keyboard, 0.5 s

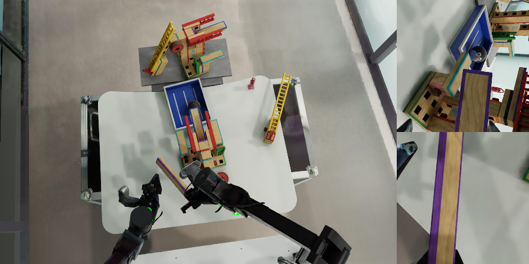R -29 1039 101, -56 82 8, 71 43 56, 16. L -138 1046 142, 14 47 87, 19 -88 44, 54. Camera 1200, 0 96 29, 100 0 0

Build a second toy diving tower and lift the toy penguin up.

R> x16 L> d1 r13 s1 i3 e2 j3
